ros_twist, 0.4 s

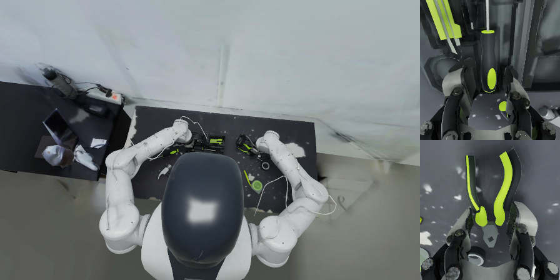R 452 -252 29, 10 22 -97, 91 -40 0, 50. L 439 91 51, -1 -24 -97, -100 5 0, 37. Camera 67 -24 1252, 33 2 -94, 8 -100 1

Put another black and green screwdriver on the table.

right_twist: {linear: {x: -0.001, y: 0.000, z: -0.021}, angular: {x: 0.00, y: 0.00, z: 0.00}}
right_gripper: {position: 0.028}
left_twist: {linear: {x: 0.000, y: -0.001, z: -0.024}, angular: {x: -0.01, y: 0.01, z: 0.01}}
left_gripper: {position: 0.037}
